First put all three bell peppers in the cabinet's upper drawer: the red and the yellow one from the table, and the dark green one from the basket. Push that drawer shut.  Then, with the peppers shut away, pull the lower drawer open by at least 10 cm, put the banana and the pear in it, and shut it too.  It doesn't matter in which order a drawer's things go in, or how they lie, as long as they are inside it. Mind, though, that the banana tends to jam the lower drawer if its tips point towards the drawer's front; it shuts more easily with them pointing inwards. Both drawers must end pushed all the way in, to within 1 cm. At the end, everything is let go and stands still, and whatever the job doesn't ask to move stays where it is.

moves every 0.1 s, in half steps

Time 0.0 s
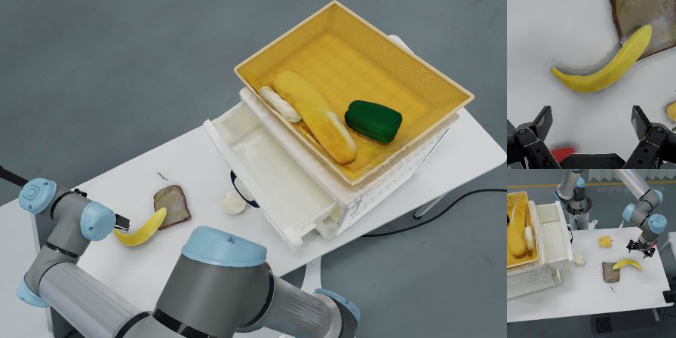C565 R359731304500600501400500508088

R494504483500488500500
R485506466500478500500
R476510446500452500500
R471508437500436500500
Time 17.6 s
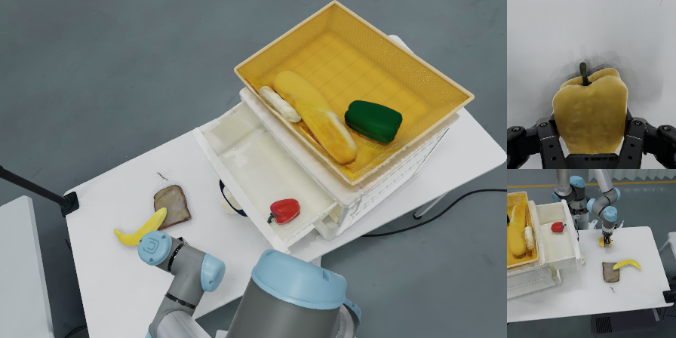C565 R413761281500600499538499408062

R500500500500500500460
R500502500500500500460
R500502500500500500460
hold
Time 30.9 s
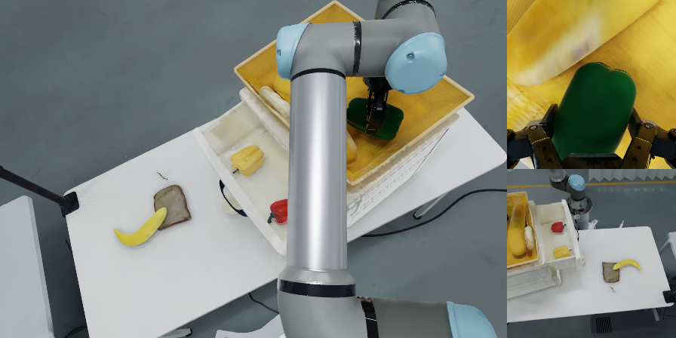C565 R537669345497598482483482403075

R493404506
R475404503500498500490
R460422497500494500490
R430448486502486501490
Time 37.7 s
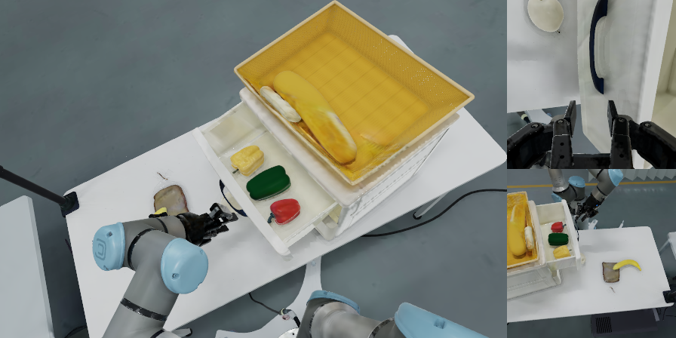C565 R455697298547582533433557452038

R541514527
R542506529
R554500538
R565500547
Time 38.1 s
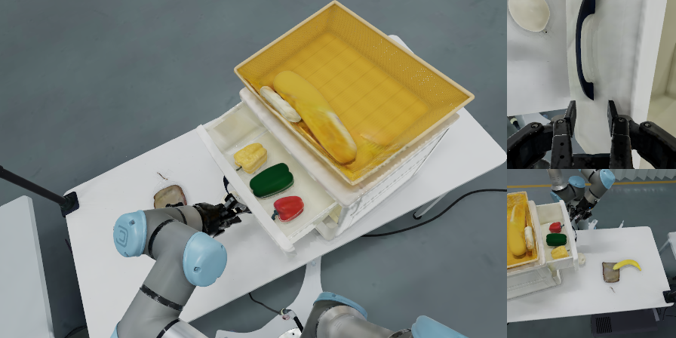C565 R463698304546582533433557452038

R576500553
R578500554
R578500554
R574500553
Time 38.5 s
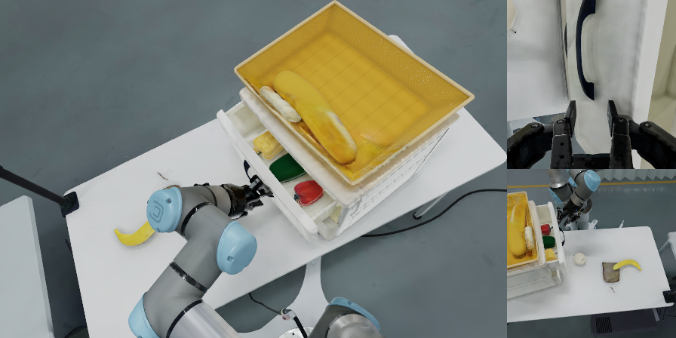C565 R477698314546582533433557452038

R560502543
R547502534
R532502521
R524502516
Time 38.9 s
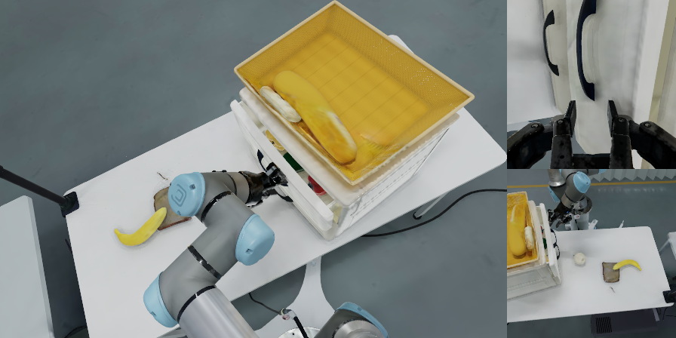C565 R485698320546582533433557452038

R514502508
R507502503
hold
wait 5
R484500492
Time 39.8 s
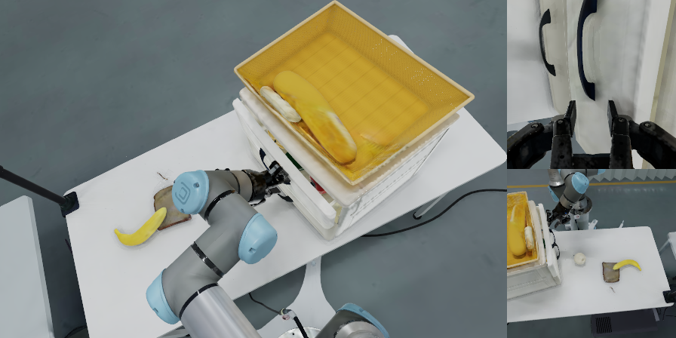C565 R486699321547582533433557452038

R468502483
R438522484493492506540
R420540490487484512540
R401572506475466520540
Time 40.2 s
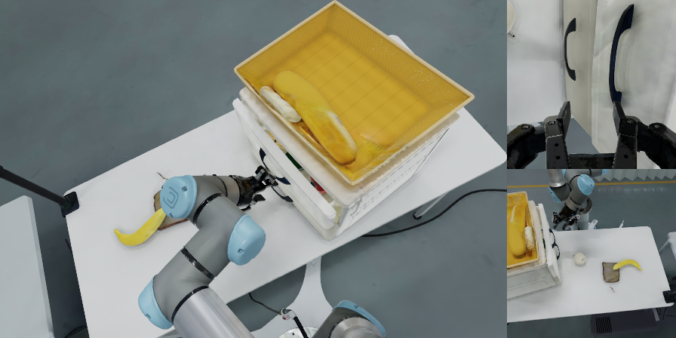C565 R475704319541586531434551445057

R398592514467454524537
R402604526459444529525
R407606528457444528513
R412606532459446529500
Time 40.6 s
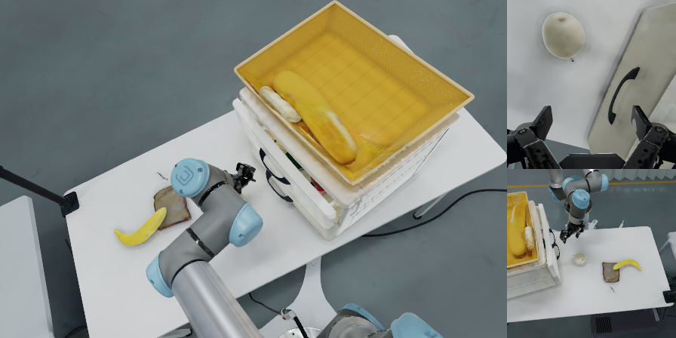C565 R457722323516597517452523415088

R413608530461448528500
R427596527470460522500
R437586523476470516500
R460560514488486508500
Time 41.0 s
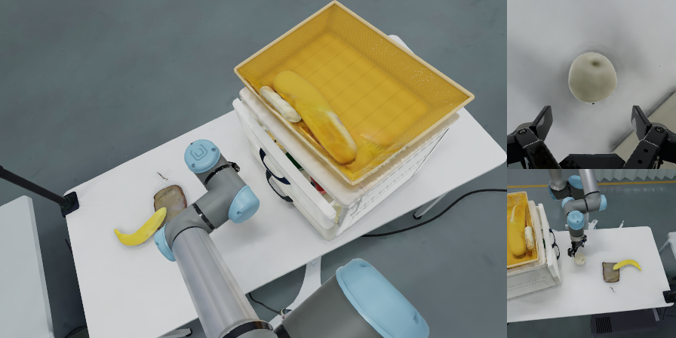C565 R444740328501600501472501404088

R475546509494492504500
R488520504
R493510502
R496500499
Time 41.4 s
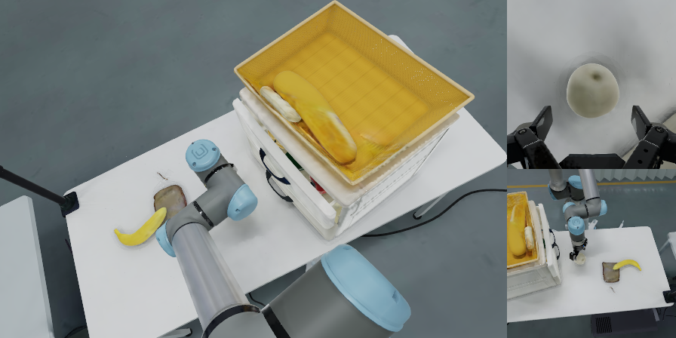C565 R442744328500600499474499403088

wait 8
R499516502
R497532501
R498556499
R500566500
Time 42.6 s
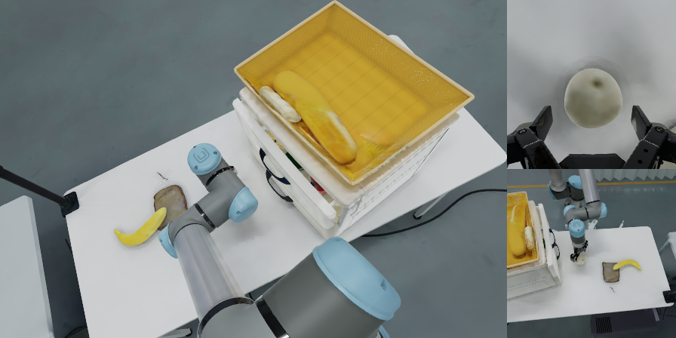C565 R442750329500600499475499403088

R500564500
R500552500
R501536498
R501526498
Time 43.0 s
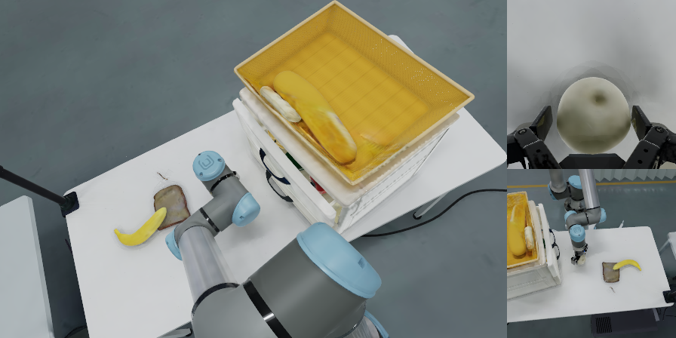C565 R442759329500600499475499403088

R501514498500500500460
R500506500500500500460
R500502500500500500460
R500502500500500500460
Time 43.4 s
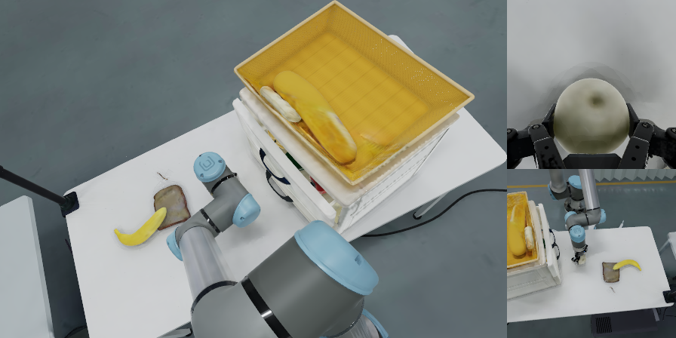C565 R442760329500600499475499403072

R503502499500500500460
R503502499500500500460
R503502499500500500460
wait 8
R496486494
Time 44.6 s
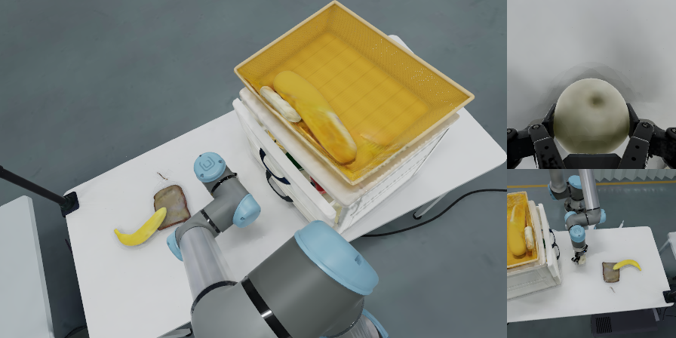C565 R442760329500600500475500403072

R490472487
R462460466
R439460448
R409470421
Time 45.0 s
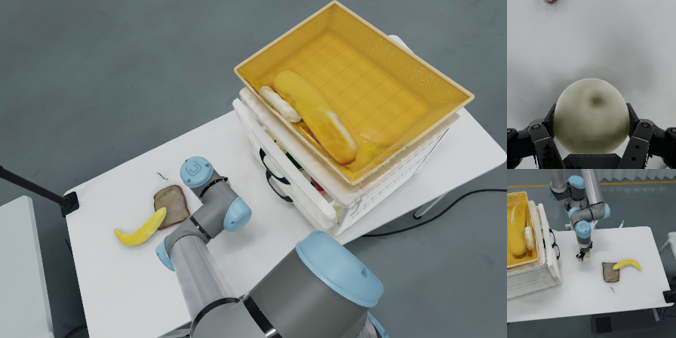C565 R434754321500600499475499403072

R397482408
R390496403
R395504405
R416518424
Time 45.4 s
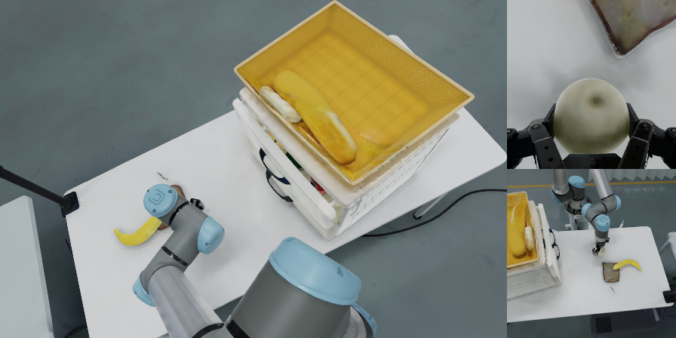C565 R414753304500600499475499403072

R435528442
R465534469
R482532485
R497518497500500500516
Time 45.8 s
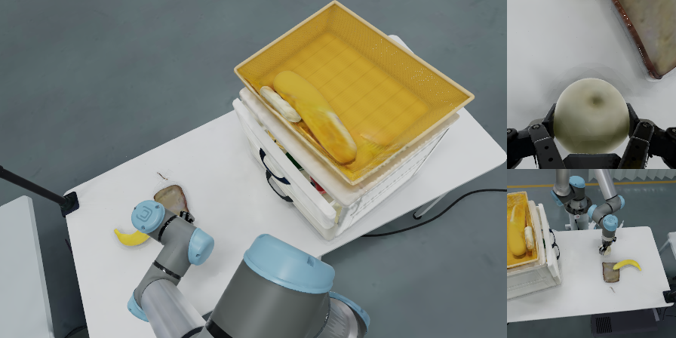C565 R407758298499600500475499403072

R499508497500500500516
R501502498500500500516
R500502500500500500512
hold
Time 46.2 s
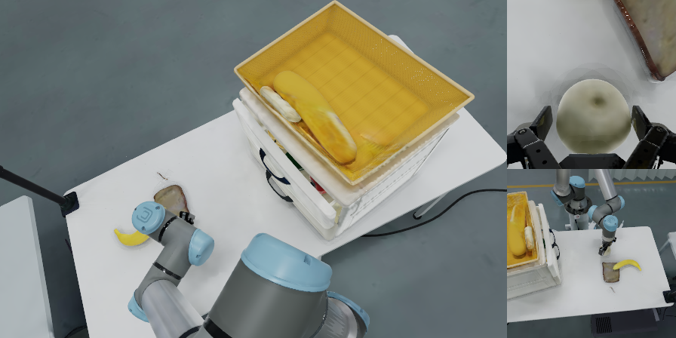C565 R407759298499600499475499403088

hold
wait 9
R500480500
R502460501
R511426504
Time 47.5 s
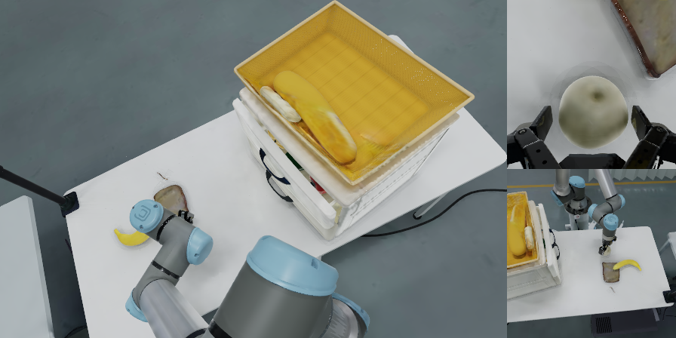C565 R408755298500600499475499403088

R520410508
R542410519509506493460
R560426528520512487460
R585448540538524474460
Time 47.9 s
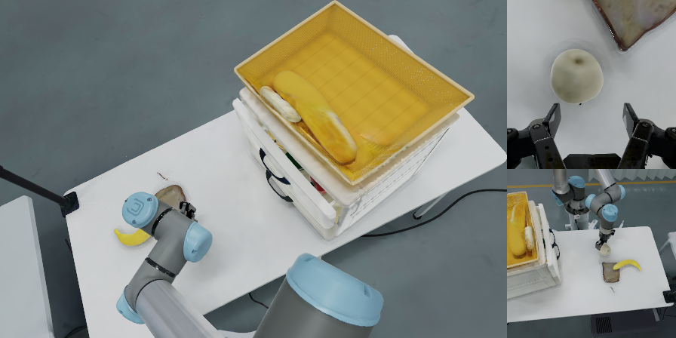C565 R416740302506600507470509405064

R596464544549532468466
R600480546557536460481
R597484542558536461491
R593486541559536459500
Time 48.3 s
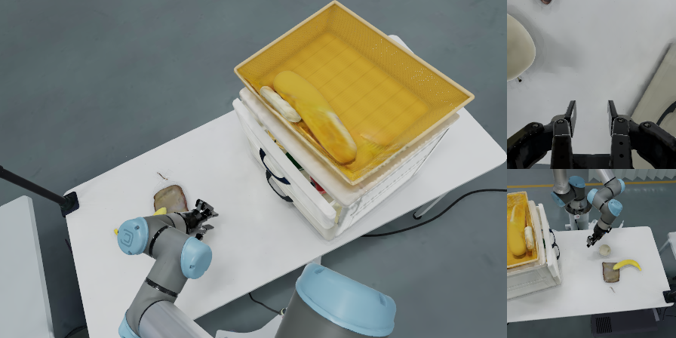C565 R434736311534587536458549424038

R594486539558538461500
R597486542559538459500
R604488543559538459500
R602490547553532465500
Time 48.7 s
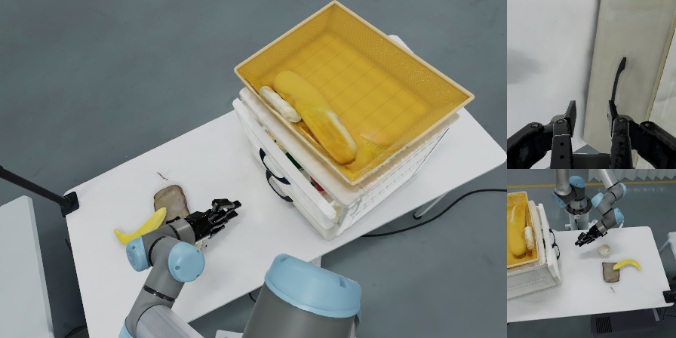C565 R453733319564557552460582459038

R600492546543526472500
R579504540524516484500
R558512532512508492500
R548524532
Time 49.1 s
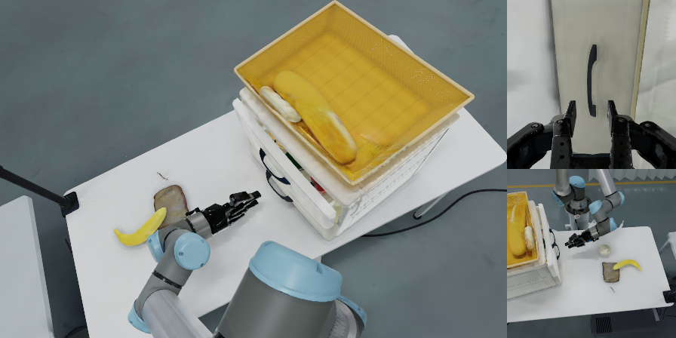C565 R466734326574542553466591476038

R555528535
R554530536
R553528534
R539520526
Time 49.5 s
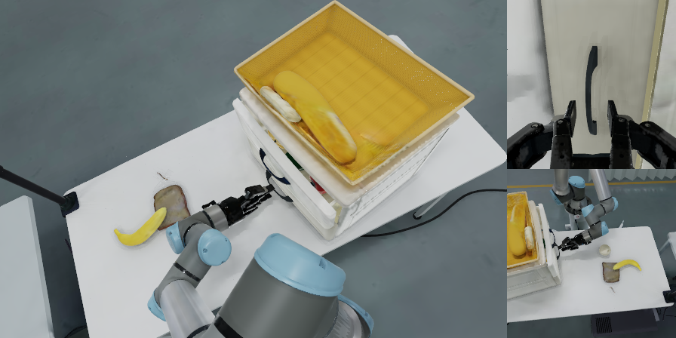C565 R476739332574542553466591476038

R529514518
R512506507500500500462
R506504502500500500462
R501500498500500500463
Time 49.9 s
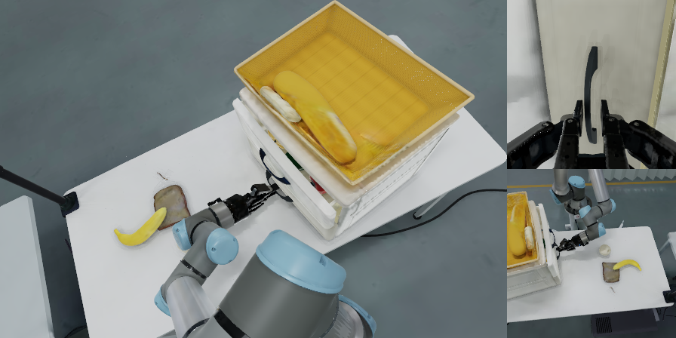C565 R478741334574542553466591476015

R501500498500500500478
R502498501501498498492
R500498500501498498492
R500498500501498498492
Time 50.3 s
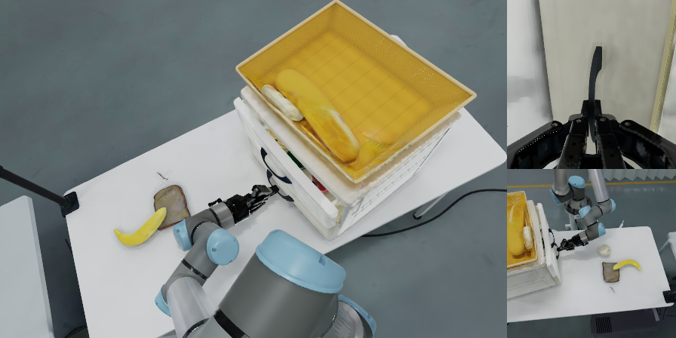C565 R478741334574541553466591476008

hold
hold
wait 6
R485500490
R469500479
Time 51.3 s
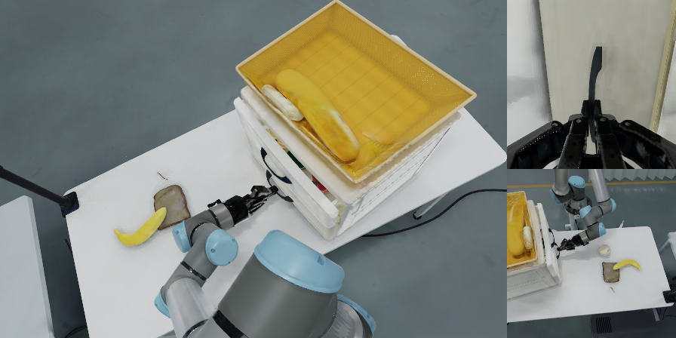C565 R477741333574541553467591476008

R443498458
R426498447
R415498438
R415500438
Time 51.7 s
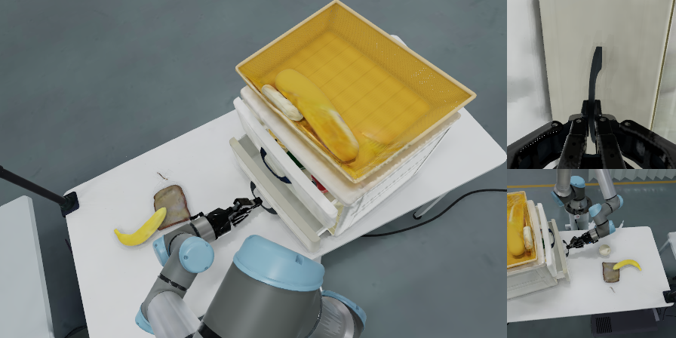C565 R464740323574541553467591476008

R415500437
R415502437
R415502437
R415502437
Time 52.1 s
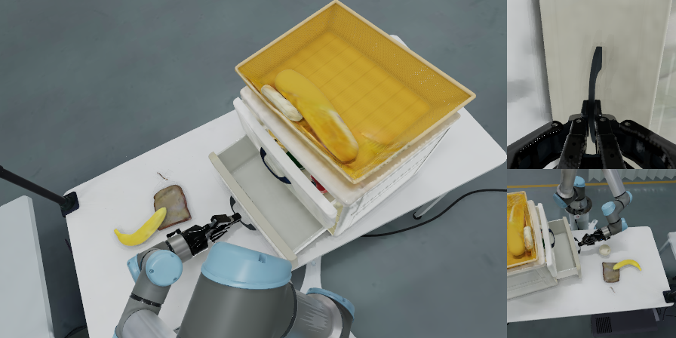C565 R448740312574541554467591476008

R423502440
R428502444
R447502460
R462502472
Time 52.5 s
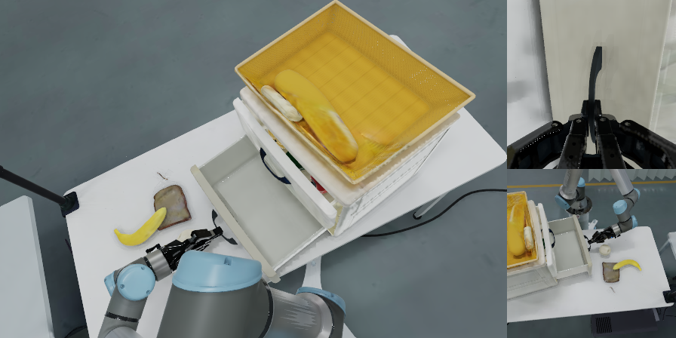C565 R436740303574541554467591476008

R485502488500502500518
R494502493500502500518
R501500498498502499518
R501500498498500499508
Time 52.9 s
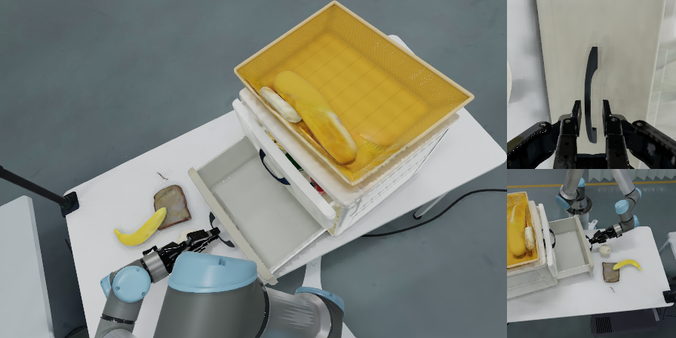C565 R435740302574541553466591477026

hold
hold
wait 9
R486494492
R471488482
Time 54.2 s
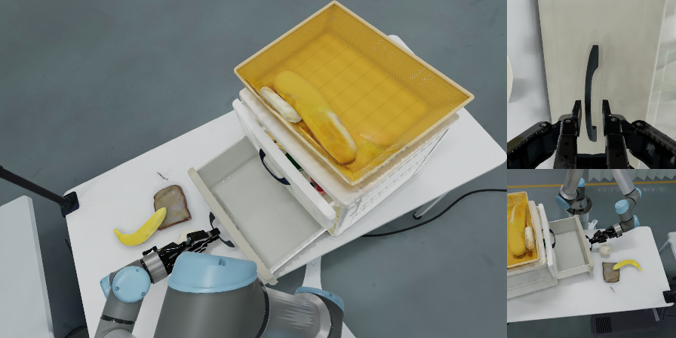C565 R434740301574541553467591476026

R434478472490490503500
R410476467479478505500
R394480475463460507540
R396488485453448510540
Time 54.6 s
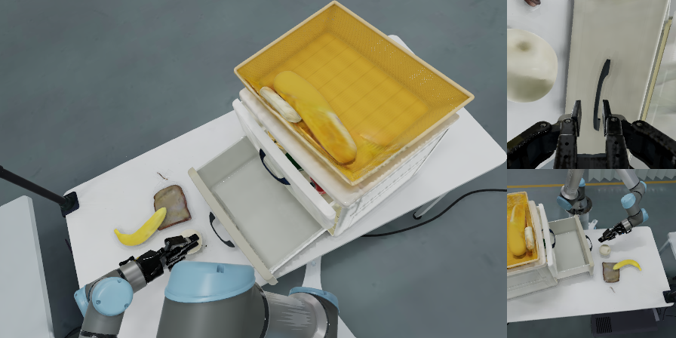C565 R418736296563552557469585457032

R406496498449442510540
R415500503449442510531
R422506508450444508519
R425508509447444509507
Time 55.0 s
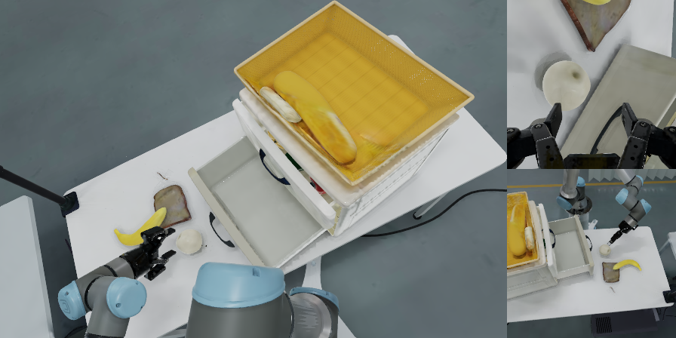C565 R402737296538575555487563423069

R428510513447444509500
R430512515447442509500
R427512516449442510500
R426516518449442510500
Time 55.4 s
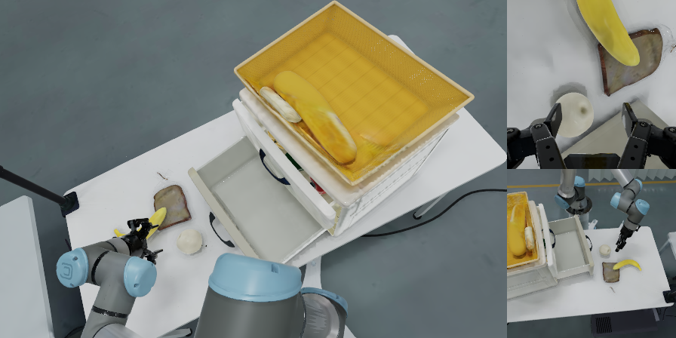C565 R389739299516592536517533407069

R419518520449444510500
R417520521447442509500
R412526521454450508500
R416530523458456507500
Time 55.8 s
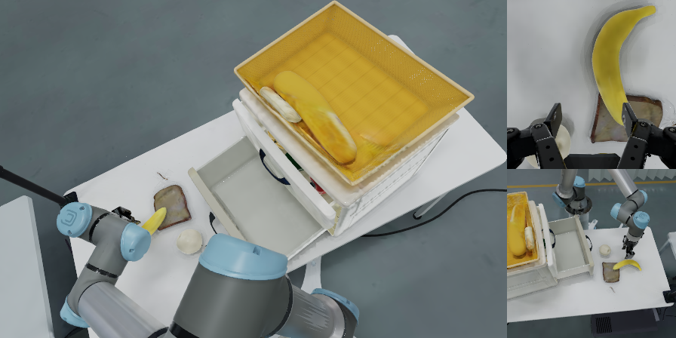C565 R373743302502600508547506412069

R438532516475474503500
R459528512486484503500
R483518504
R492508503
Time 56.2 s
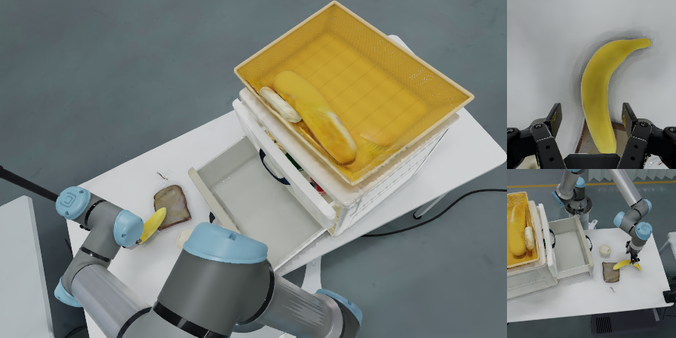C565 R366747304500600499556499417069

hold
hold
R500518500
R500534500
R500558500
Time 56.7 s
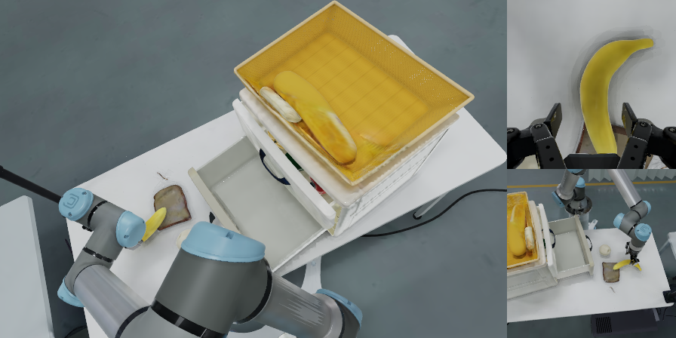C565 R366751304500600499556500417069

R500568500
R503566499
R503554499
R503536499
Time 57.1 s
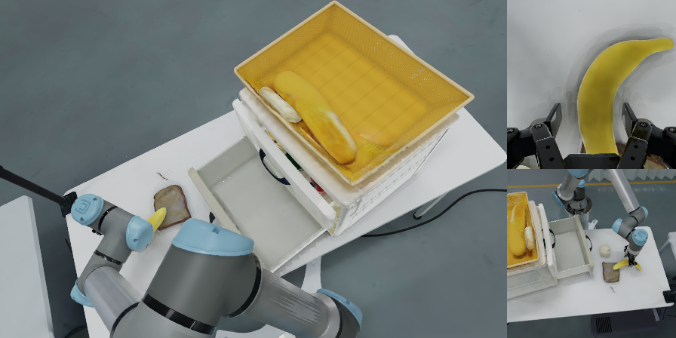C565 R366761304500600499556500417069

R500528500
R500514500501500498460
R500510500501500498460
R501504498501500498460
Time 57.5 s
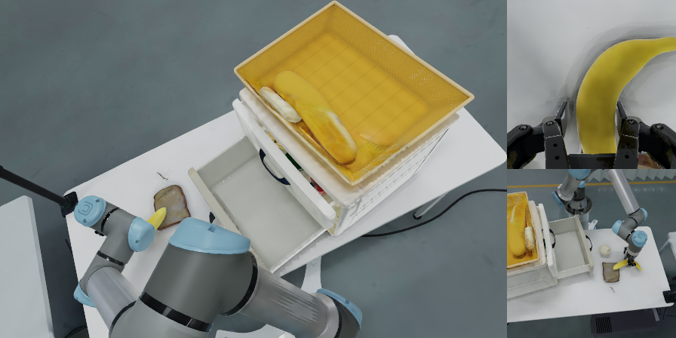C565 R366763304500600500556499417046

R498502499500500500460
R498502499500500500461
R500502500500500500464
R500502500500500500464
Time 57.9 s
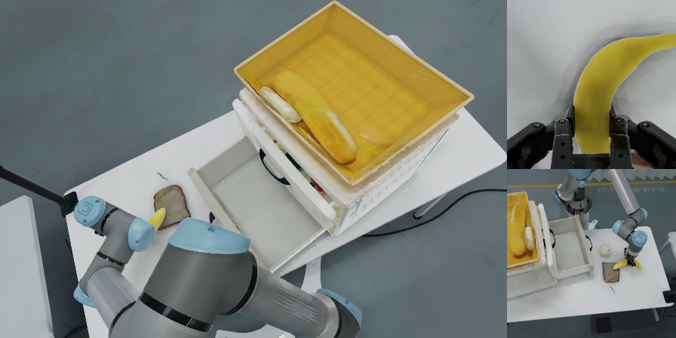C565 R366764304500600500556500417035

R500502500500500500465
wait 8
R501482498
R501464498
R500422500
R495392502
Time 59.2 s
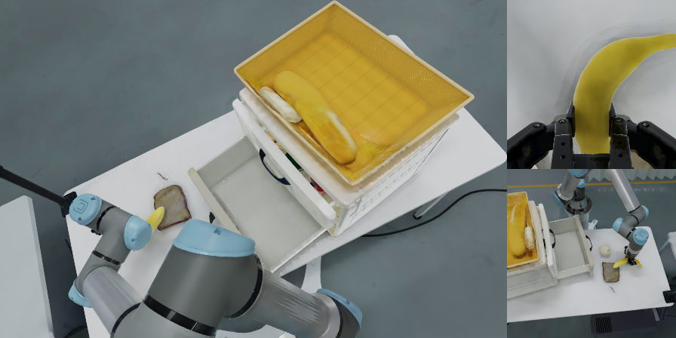C565 R367756304501600499556499417035

R502374505501502503490
R512376507
R535394514502512501490
R550408520503518499490
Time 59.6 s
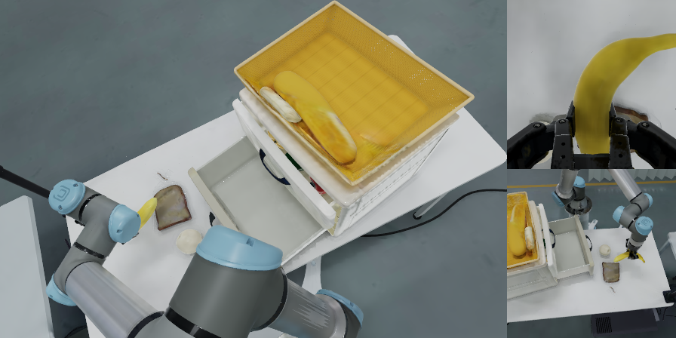C565 R371736305501600500553499415035

R580432531504532500490
R599444537506538500490
R621458543509552499490
R629462544509558499490
